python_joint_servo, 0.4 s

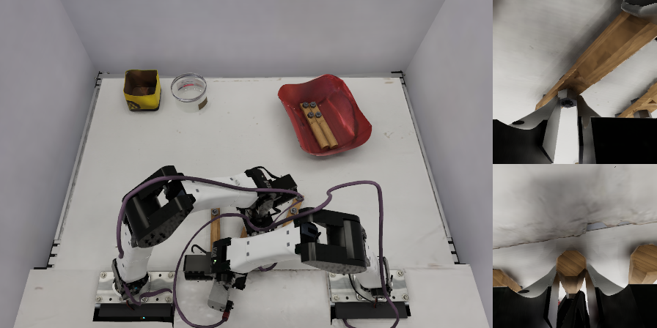R joints 86 119 74 -49 16 -71, 96 30 18, 25 -8 -96, 29 96 -1, 27. L joints -63 114 76 -52 1 103, 194 0 34, -1 1 -100, -31 95 1, 19. Camera -164 18 978, 49 0 -87, -1 -100 0
right.servo_j([1.508, 2.085, 1.294, -0.848, 0.277, -1.238])
right.gripper.move(0.027)
left.servo_j([-1.103, 1.988, 1.327, -0.904, 0.015, 1.790])
left.gripper.move(0.019)

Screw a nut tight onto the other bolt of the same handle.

right.gripper.move(0.000)
left.servo_j([-1.095, 1.990, 1.326, -0.901, 0.015, 1.833])
left.gripper.move(0.000)
